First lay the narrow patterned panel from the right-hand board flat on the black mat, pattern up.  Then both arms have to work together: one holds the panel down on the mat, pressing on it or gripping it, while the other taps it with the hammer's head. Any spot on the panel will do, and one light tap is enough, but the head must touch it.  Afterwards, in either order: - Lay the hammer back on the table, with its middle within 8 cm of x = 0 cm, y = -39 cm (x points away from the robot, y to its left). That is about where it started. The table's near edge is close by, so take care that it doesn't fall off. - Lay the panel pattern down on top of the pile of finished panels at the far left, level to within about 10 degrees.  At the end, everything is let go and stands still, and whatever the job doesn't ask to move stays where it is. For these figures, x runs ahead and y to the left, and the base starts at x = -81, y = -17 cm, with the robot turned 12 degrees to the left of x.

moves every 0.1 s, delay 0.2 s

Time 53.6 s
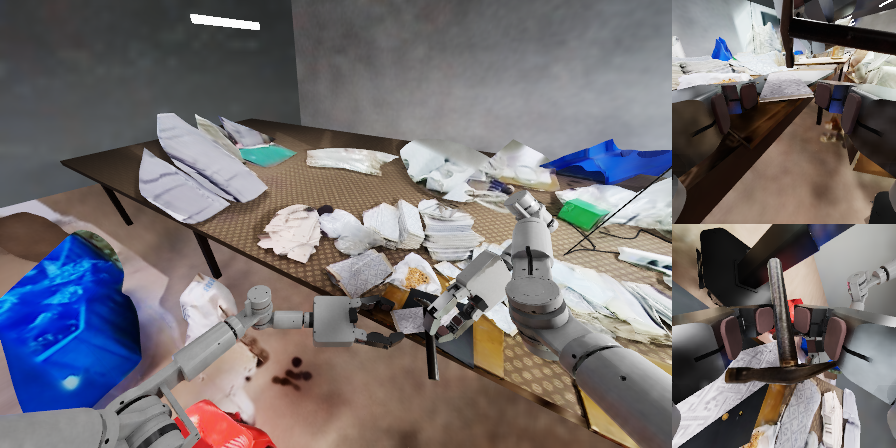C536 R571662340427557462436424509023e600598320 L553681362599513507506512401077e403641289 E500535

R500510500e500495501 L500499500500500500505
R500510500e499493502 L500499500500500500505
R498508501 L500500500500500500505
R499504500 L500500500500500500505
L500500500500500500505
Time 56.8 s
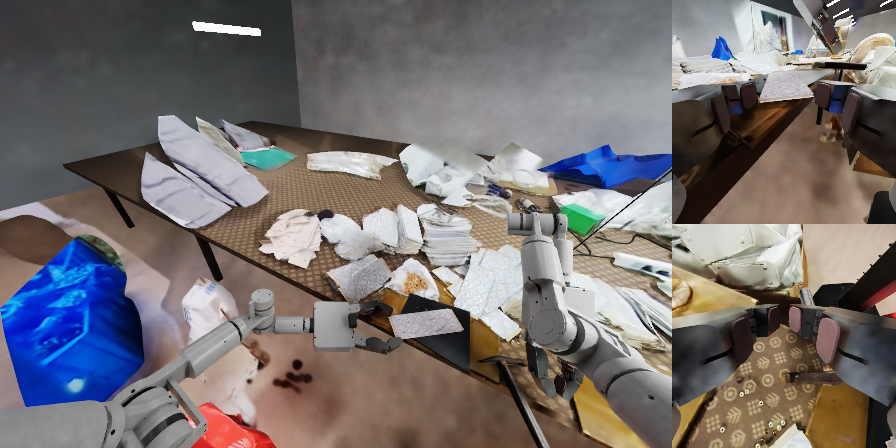C536 R648685310490577437401500515023e616617315 L554692364599513509507512401077e407642291 E500535

R499513499 L499502500501500500505
R500508499 L500500500500500500505
R500505500500500500538 L500500500500500500505
R500503500500500500539 L500500500500500500505
R500502500500500500513 L500501500500500500505
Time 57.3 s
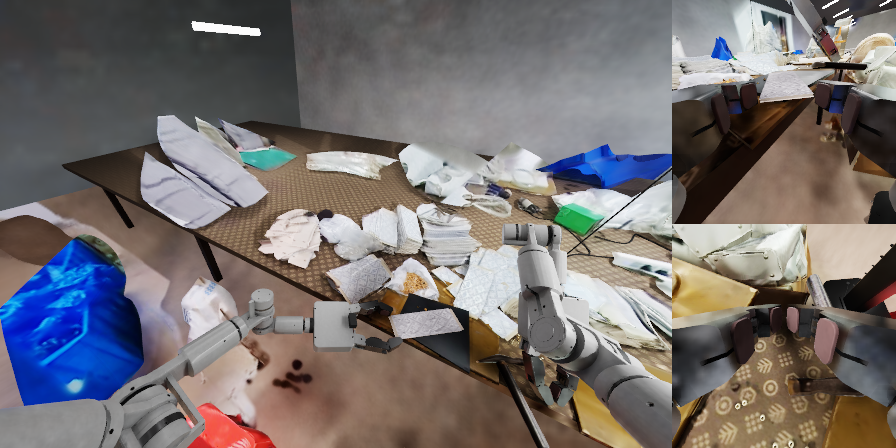C536 R649692310491577437401500515034e616620313 L554692364599513509507512401077e406641292 E500535

R500502500 L500501500500500500505
L500500500500500500505
R500500500 L500500500500500500505e495499505
R500494500500500500514 L500501500500500500505e495499505
R500490500500500500510 L500502500500500500505
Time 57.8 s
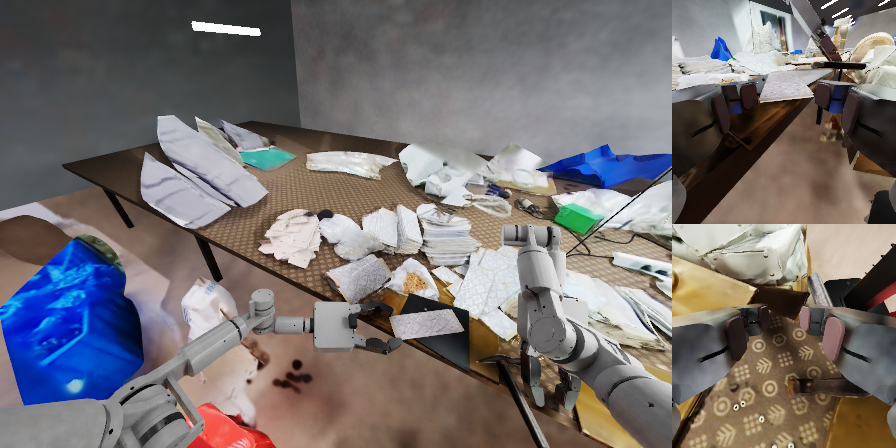C536 R648692310491577437401500515061e616619313 L554691363599513509507512401077e406641293 E500535

R500484501500500500523 L500500500500500500505
R500478501500500500519 L500500500500500500505
R503471508501500500518 L500491500500500500505
R505466515501500500511 L500481500500500500505
R505472516 L500477499500500500505
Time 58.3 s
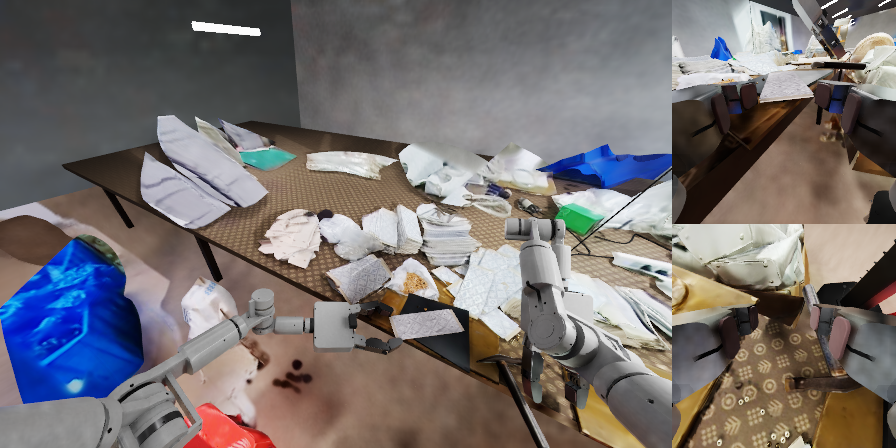C536 R648683311490577437401499515097e617616315 L554691364599514509507512401077e404641293 E500535

R505480514 L500477499500500500505
R503490508 L500487498501501500505
R501497503 L499498498501501500505
L500501500500500500505
L500500500500500500505
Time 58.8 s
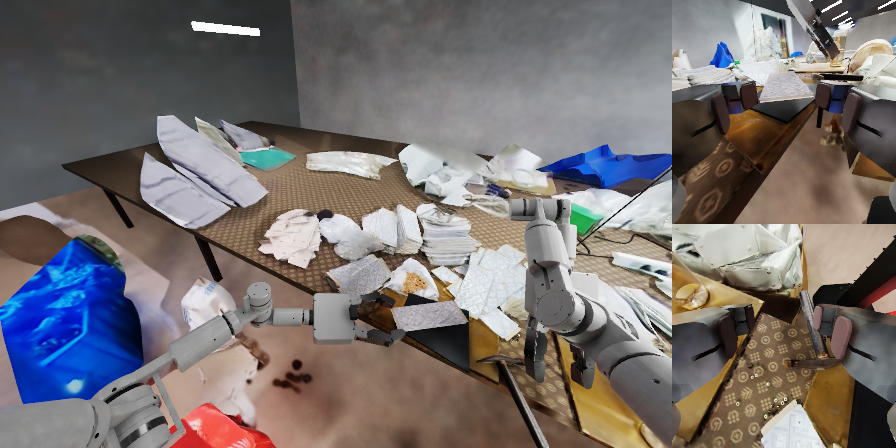C536 R649674316490577437401498514101e618608320 L554681364599513509507513401077e398641293 E500535

L500501499500500500505
R491504502501497500500 L501501499500500500505
R482508505503494500500 L500500500500500500505
R470513507505491499500 L500500500500500500505
R462517509507488499500 L500501500500500500505
R465519508505490500500 L500501500500500500505
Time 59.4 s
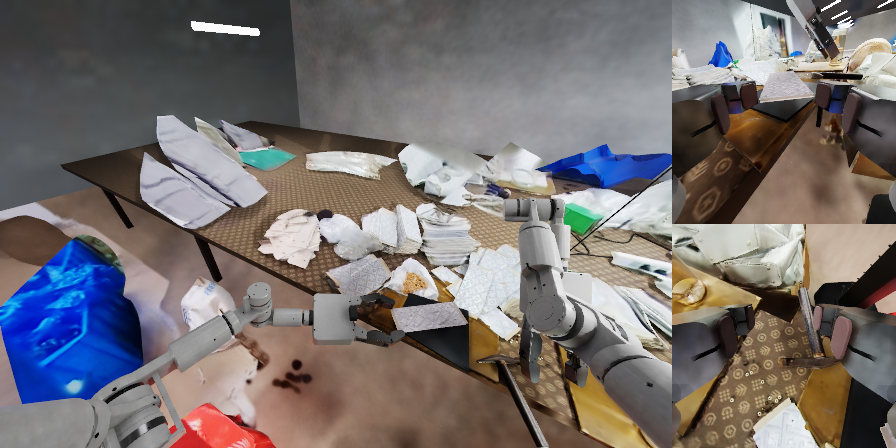C536 R645676318494579440400499509101e613611318 L554681364599513508507513401077e398641293 E500535

R473520506503493500500 L500500500500500500505
R485516503502497500500 L500500500500500500505
R493511500 L500501500500500500505
R498505500 L500500500500500500505
R499502500 L500500500500500500505
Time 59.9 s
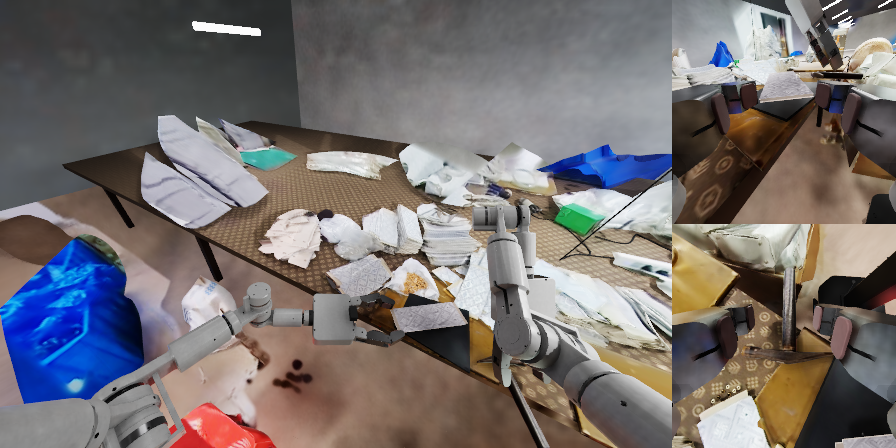C536 R632684320502583445400500497101e599620313 L554681364599513509507513401077e398641293 E500535

L500501500500500500505
L500501500500500500505
R494504498500498500470 L500500500500500500505
R489508495500496500470 L500500500500500500505
R492511495500497500487 L500501500500500500505
R498512498500499500480 L500500500500500500505
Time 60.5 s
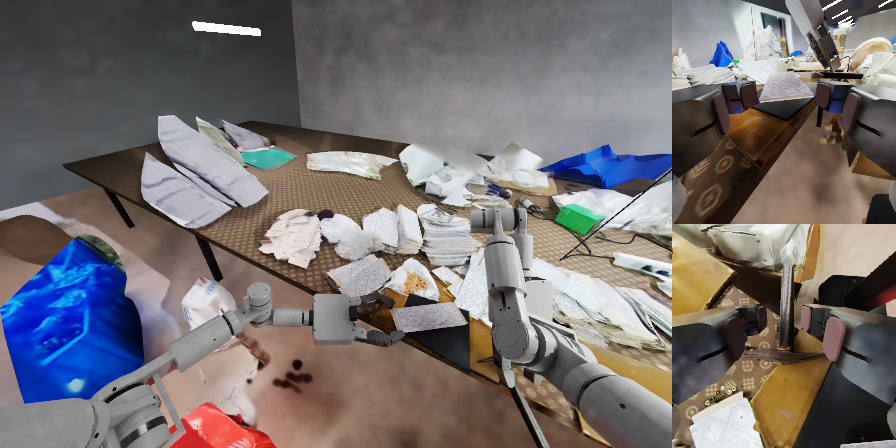C536 R631686320502583445400500496067e597621312 L554681364599513508507513401077e398641293 E500535

R500512500 L500500500500500500505
R499511500499500500493 L500501500500500500505
R499510499 L500501500500500500505
R500509499500500501509 L500500500500500500505
R500505500 L500500500500500500505
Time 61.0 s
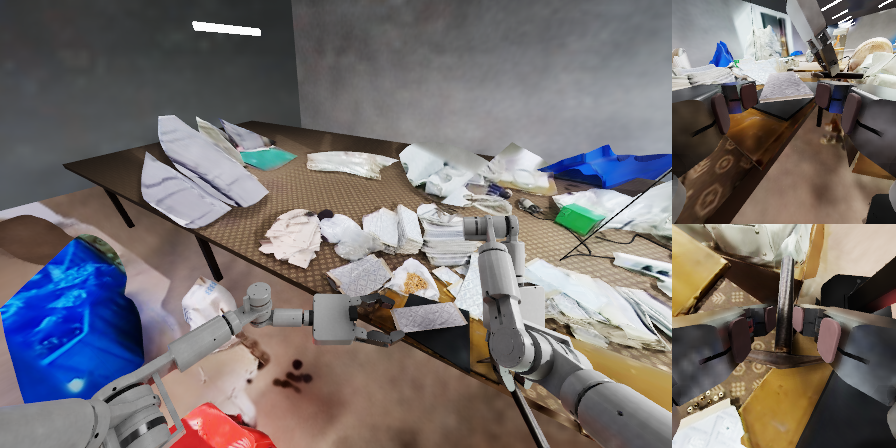C536 R630691319504583445400500494041e595624310 L554681364599513508507513401077e398641293 E500535

R499501500 L500500500500500500505
R499499500500500500479 L500501500500500500505
R499499500500500500480 L500501500500500500505
L500500500500500500505
R500500500500500500511 L500500500500500500505
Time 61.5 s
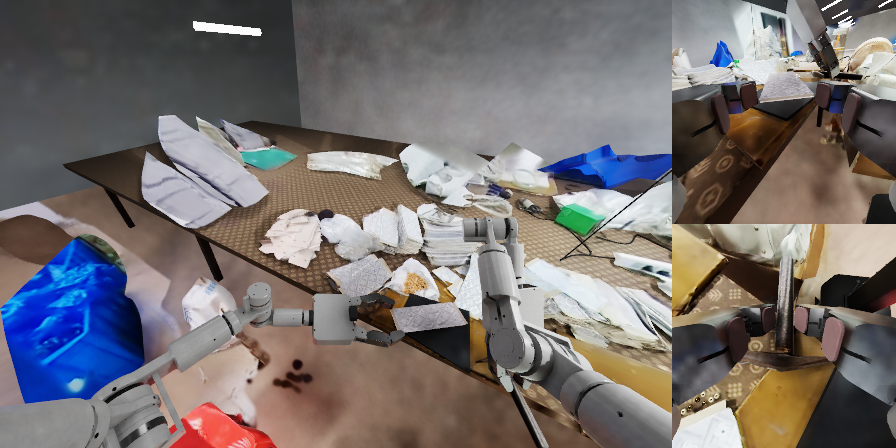C536 R629692319503583445400499493023e595624310 L554681364599513508507513401077e398641293 E500535

L500501500500500500505
L500500500500500500505
L500500500500500500505
L500501500500500500505
L500500500500500500505
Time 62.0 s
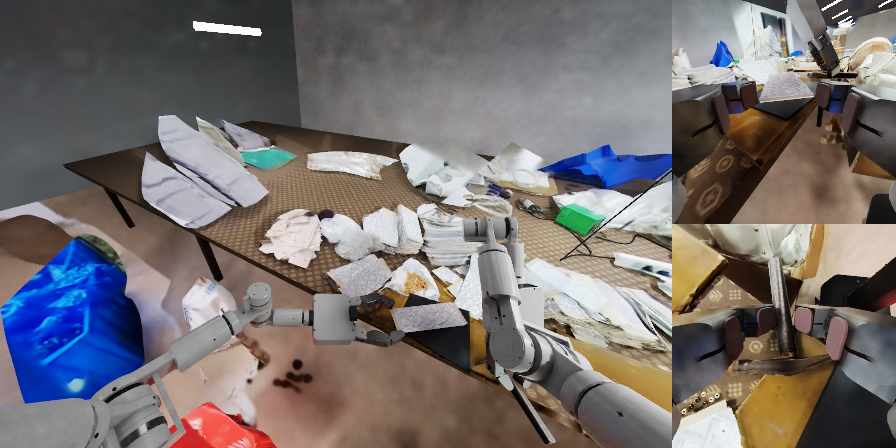C536 R629692319503583445400499493024e595624310 L554681364599513508507513401077e398641293 E500535

L500500500500500500505
L500501500500500500505
L500501500500500500505
L500500500500500500505
L500500500500500500505
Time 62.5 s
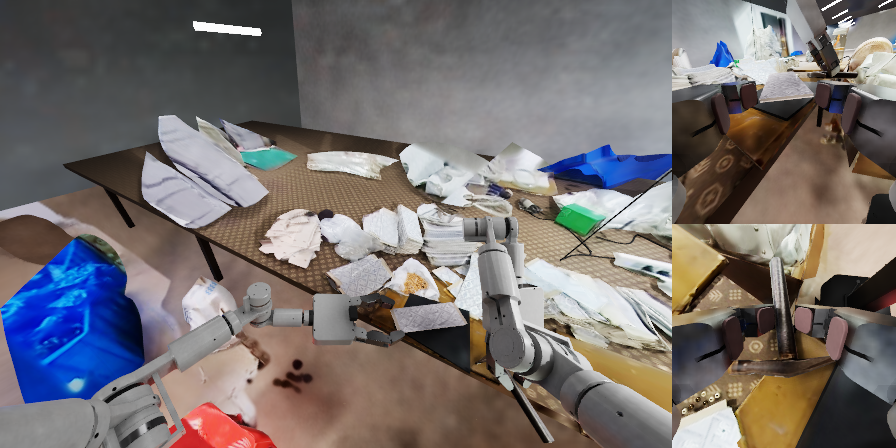C536 R630692319503583445400499493023e595624310 L554681364599513508507513401077e398641293 E500535

L500500500500500500505
L500501500500500500505
L500501500500500500505
L500500500500500500505
L500500500500500500505
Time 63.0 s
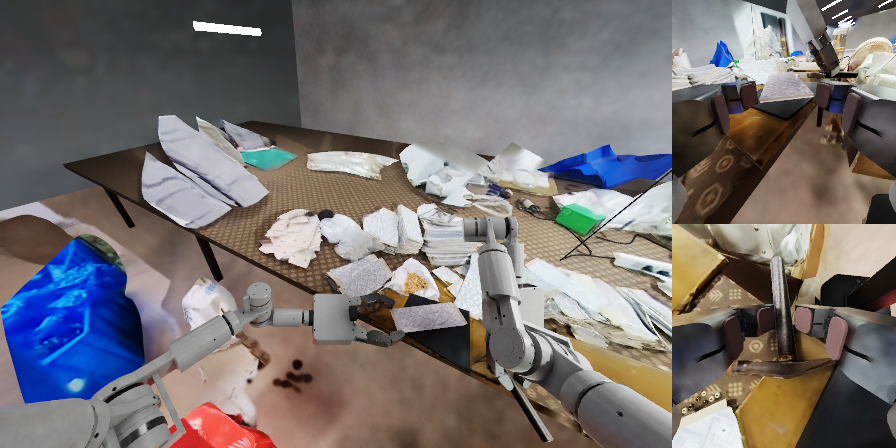C536 R630692319503583445400500493024e595624310 L554681364599513508507513401077e398641293 E500535

L500501500500500500505
L500501500500500500505
L500500500500500500505
L500500500500500500505
L500501500500500500505
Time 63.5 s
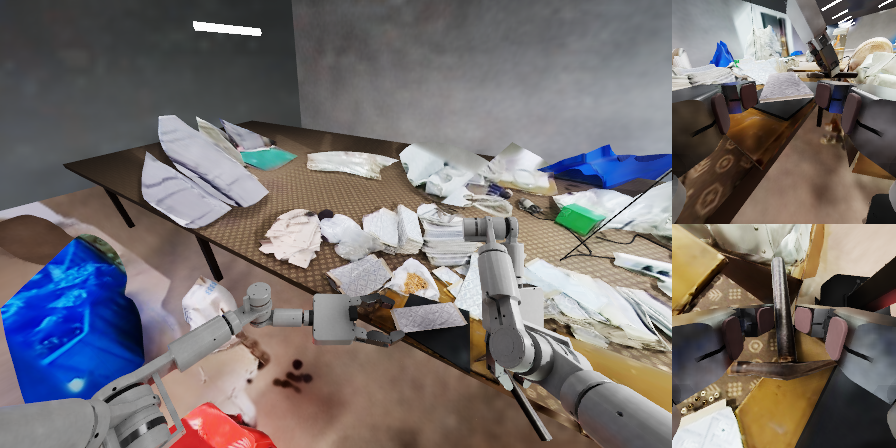C536 R629692319503583445400499493023e595624310 L554681364599513508507513401077e398641293 E500535

L500501500500500500505
L500500500500500500505
L500500500500500500505
L500501500500500500505
L500500500500500500505
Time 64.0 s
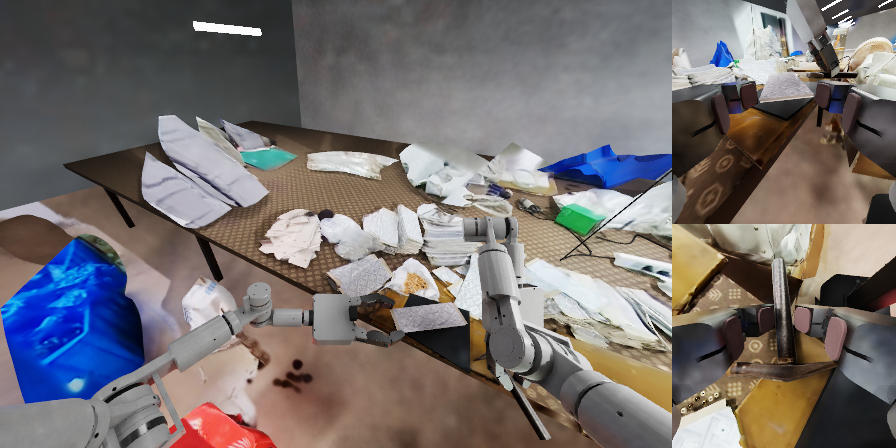C536 R629692319503583445400499493022e595624310 L554681364599513508507513401077e398641293 E500535

L500500500500500500505
L500501500500500500505
L500500500500500500505
L500500500500500500505
R501497500 L500501500500500500505
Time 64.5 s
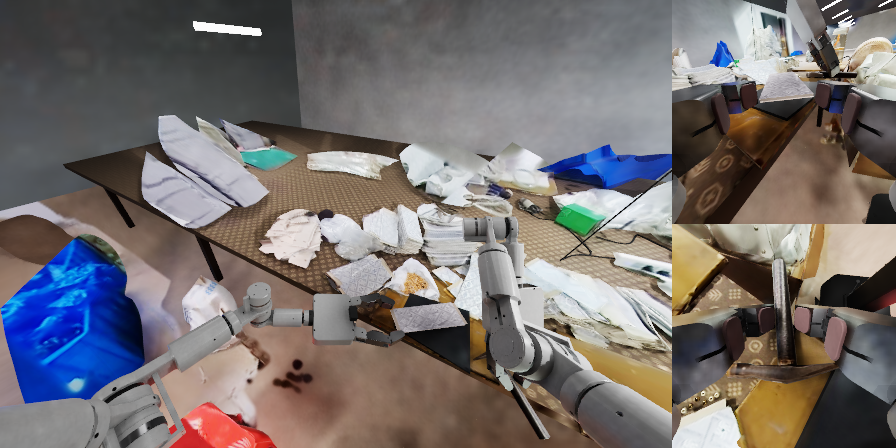C536 R629692319503583445400499493022e595624310 L554682364599513508507513401077e398641293 E500535

R501495500 L500500500500500500505
R504492501 L500500500500500500505
R507490501 L500501500500500500505
R511492500 L500501500500500500505
R515495499 L500500500500500500505
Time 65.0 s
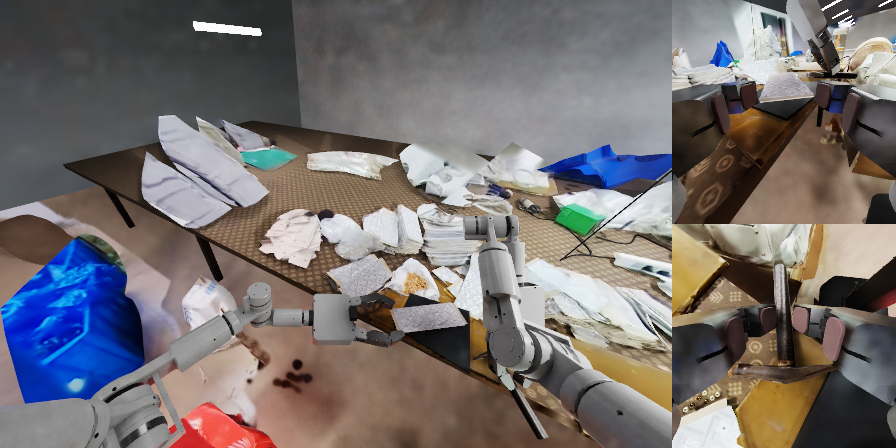C536 R629689319503583445400498493023e596623310 L554682364599513509507513401077e398641293 E500535

R513497499 L500500500500500500505
R510498499 L500501500500500500505
R505499499 L500500500500500500505
R502500500 L500500500500500500505
L500501500500500500505
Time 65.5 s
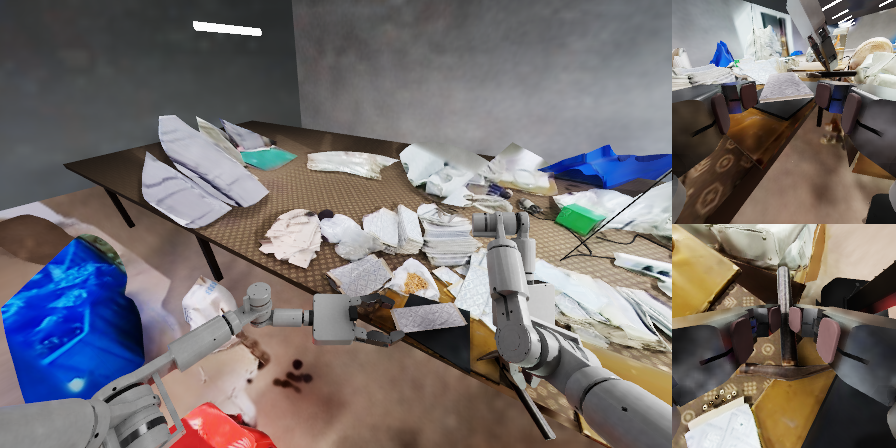C536 R635687319503583444400498493021e599622311 L554682364599513508507513401077e398641293 E500535

L500501500500500500505
L500500500500500500505
L500500500500500500505
L500501500500500500505
L500501500500500500505
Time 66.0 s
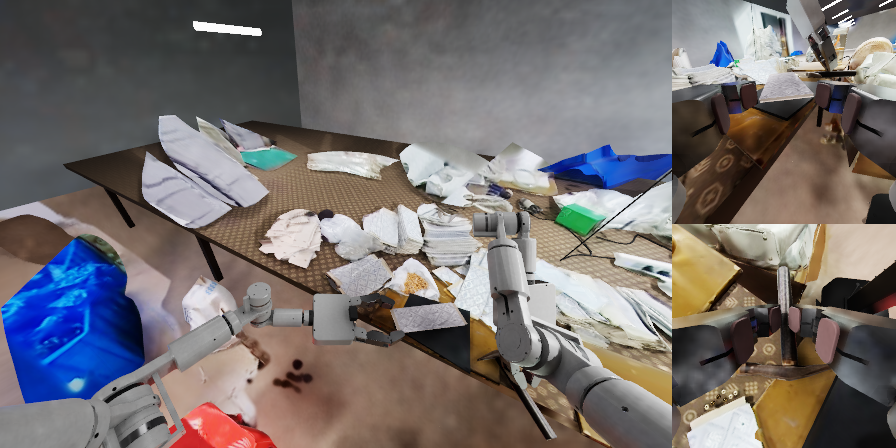C536 R635687319503583445400499493023e599622311 L554682364599513508507513401077e398641293 E500535

L500500500500500500505
L500500500500500500505
L500500500500500500505
L500500500500500500505
L500500500500500500505
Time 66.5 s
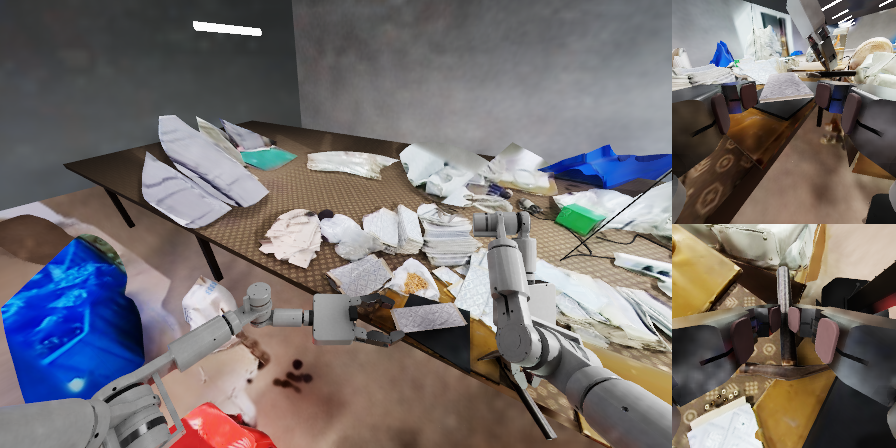C536 R635687319503583445400499493022e600622311 L554682364599513508507513401077e398641293 E500536

L500501500500500500505
L500501500500500500505
L500500500500500500505
L500500500500500500505
L500501500500500500505
